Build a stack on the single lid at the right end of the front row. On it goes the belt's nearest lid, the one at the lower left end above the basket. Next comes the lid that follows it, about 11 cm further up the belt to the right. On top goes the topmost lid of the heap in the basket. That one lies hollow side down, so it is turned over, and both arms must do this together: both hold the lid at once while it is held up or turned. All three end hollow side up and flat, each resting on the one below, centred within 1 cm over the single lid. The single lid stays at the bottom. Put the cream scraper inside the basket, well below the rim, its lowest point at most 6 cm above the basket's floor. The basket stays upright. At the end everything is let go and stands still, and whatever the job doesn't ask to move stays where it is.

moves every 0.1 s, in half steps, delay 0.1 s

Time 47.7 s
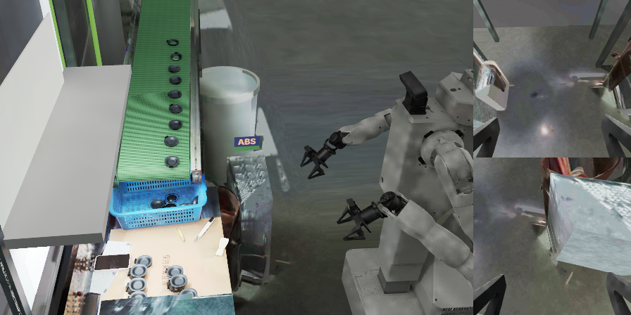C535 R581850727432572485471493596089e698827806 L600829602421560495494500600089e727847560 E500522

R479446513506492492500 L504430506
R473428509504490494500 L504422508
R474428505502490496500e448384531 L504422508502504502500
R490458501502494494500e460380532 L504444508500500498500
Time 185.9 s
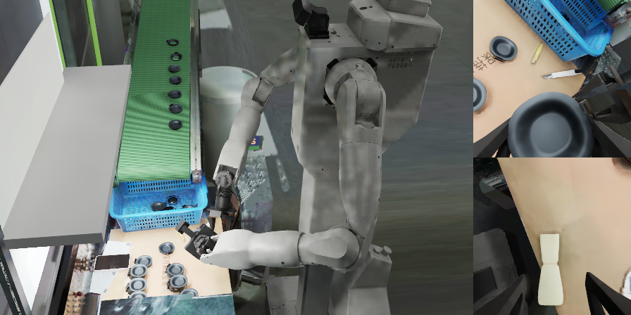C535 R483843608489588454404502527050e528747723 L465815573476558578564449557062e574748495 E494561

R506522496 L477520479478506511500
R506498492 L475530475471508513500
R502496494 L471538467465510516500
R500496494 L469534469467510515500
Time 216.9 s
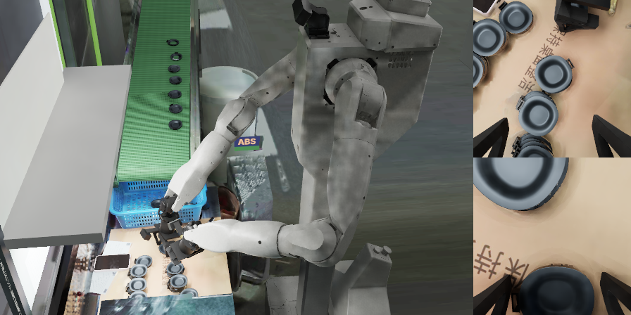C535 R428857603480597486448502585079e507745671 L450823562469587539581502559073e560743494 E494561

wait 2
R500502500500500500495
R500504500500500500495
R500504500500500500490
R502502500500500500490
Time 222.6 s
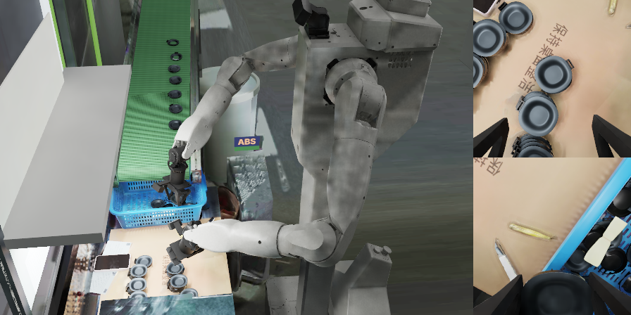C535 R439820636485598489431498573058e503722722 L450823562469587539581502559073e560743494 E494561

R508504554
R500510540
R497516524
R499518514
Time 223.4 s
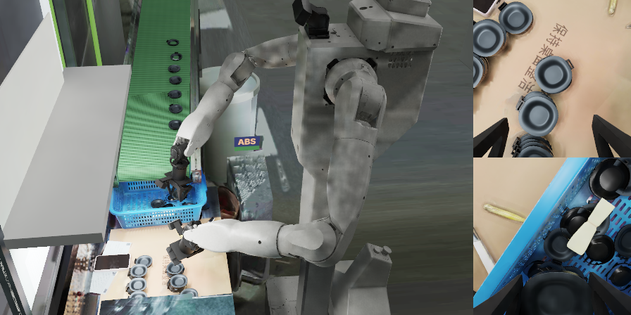C535 R438824645484598489431497572058e506721727 L450823562469587539581502559073e560743494 E494561

R510520510
R504516508
R502508504
hold
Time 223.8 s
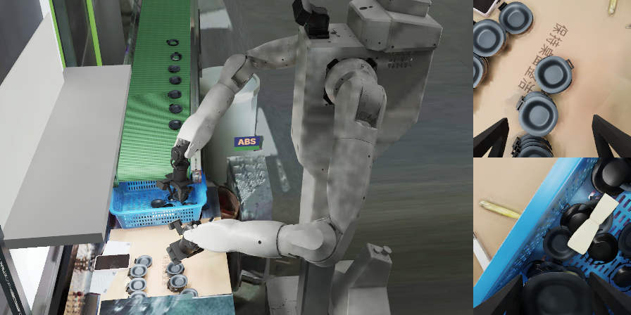C535 R439827647486598490431497572058e507722727 L450823562469587539581502559073e560743494 E494561

hold
hold
hold
hold
hold
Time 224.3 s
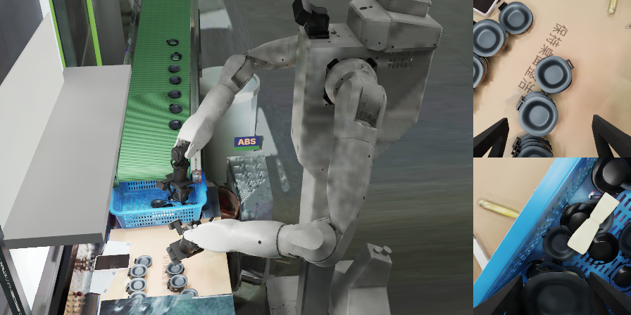C535 R440828647486598490431497572058e507723727 L450823562469587539581502559073e560743494 E494561

hold
R498496500
R502516504500498498500
R504538508502498496500
R505550512
R504550510502498494500e509530480
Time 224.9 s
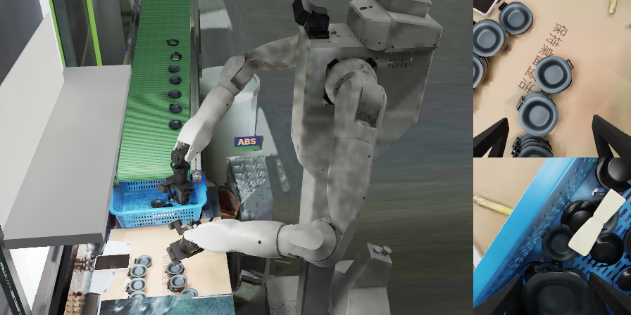C535 R440834649487599490430498571058e507725725 L450823562469587539581502559073e560743494 E494561

R507548512502498494500e513530481
R509550518502500494500
R509546520
R505542520
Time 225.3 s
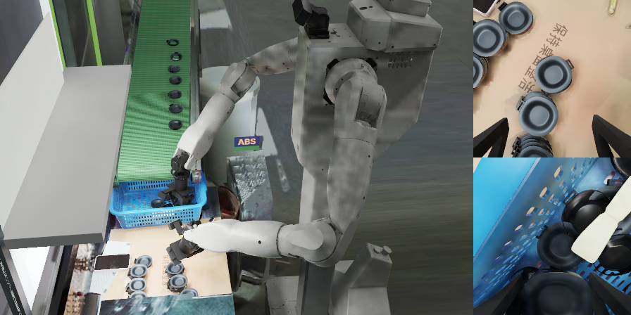C535 R441844652491599491429500570058e508730722 L450823562469587539581502559073e560743494 E494561

R501530516e516524491
R502524510e518524491
R508524508
R508522508
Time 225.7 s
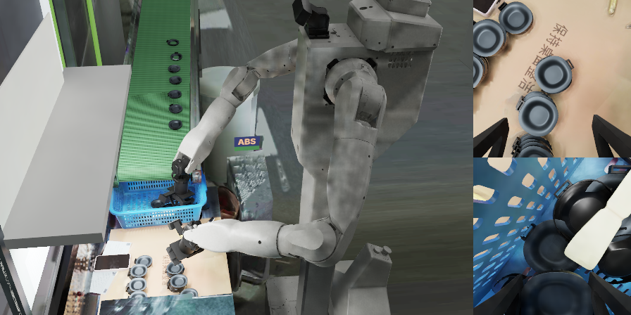C535 R441849654491599491429500570058e510733720 L450823562469587539581502559073e560743494 E494561

R502510504502500498514
R500504504502500500510
R500500502500500500506
hold
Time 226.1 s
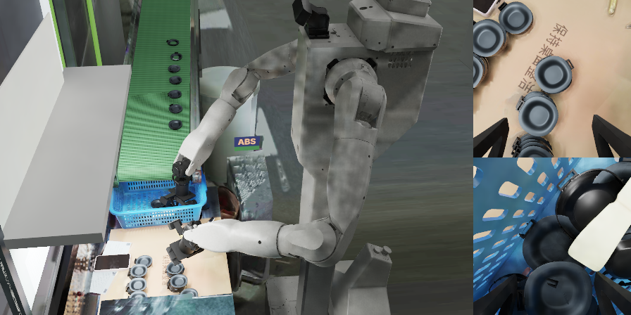C535 R442851654492599491429500570068e510734719 L450823562469587539581502559073e560743494 E494561

hold
hold
R498478498
R498458496
R495440488e505486524
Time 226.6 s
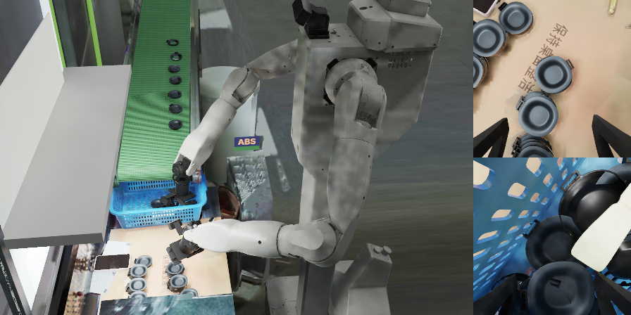C535 R443849653492599491428500569068e511733720 L450823562469587539581502559073e560743494 E494561

R489432486e503484522
R485416483498502508500
R491408482499502512500
R493396484499502512500
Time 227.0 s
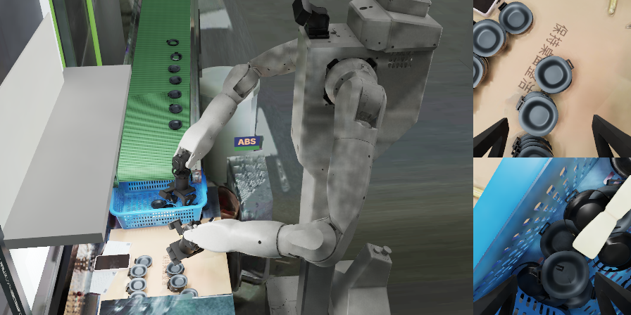C535 R442834648488599490428499570068e511730725 L450823562469587539581502559073e560743494 E494561

R491392486499502512500e496454540
R489394474500502508500e469434523
R474390461
R465418473
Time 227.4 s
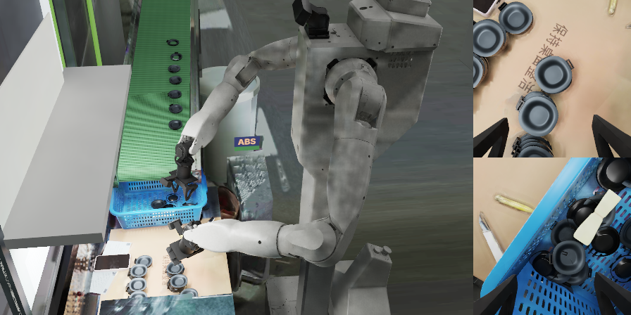C535 R443818645485598491430496572068e510723730 L450823562469587539581502559073e560743494 E494561

R473452481
R492486496
R510508506
R506504506
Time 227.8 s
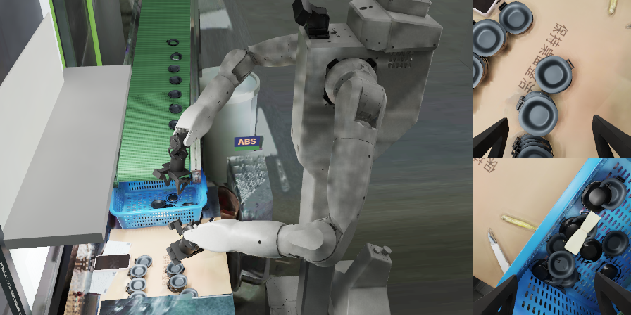C535 R438811641482598489430495571068e506719729 L450823562469587539581502559073e560743494 E494561

R500496504
R498494504
R498494502
R498496500
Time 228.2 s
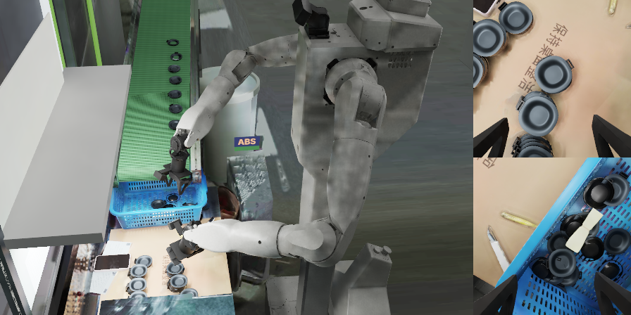C535 R438811641482598490430494571068e506719729 L450823562469587539581502559073e560743494 E494561

hold
hold
hold
hold
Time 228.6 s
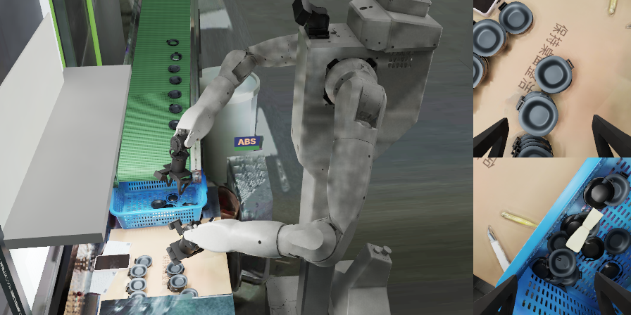C535 R438811641482598490430494571068e506719729 L450823562469587539581502559073e560743494 E494561

hold
hold
hold
hold
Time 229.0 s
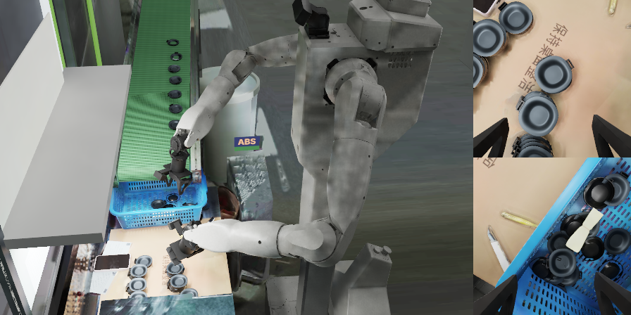C535 R438811641482598490430494571068e506719729 L450823562469587539581502559073e560743494 E494561

hold
hold
hold
hold
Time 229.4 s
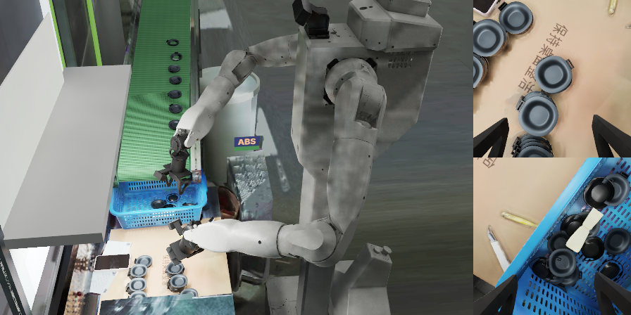C535 R438811641482598490430494571068e506719729 L450823562469587539581502559073e560743494 E494561

done
